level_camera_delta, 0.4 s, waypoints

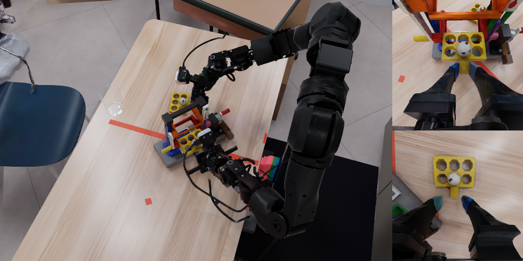R -5 1107 843, -37 93 3, 10 1 99, 38. L 19 1055 599, -40 62 67, 86 1 51, 17. Camera 1151, 0 84 54, 100 0 0

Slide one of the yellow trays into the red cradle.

R500500500501500499499 L494500511502500500483
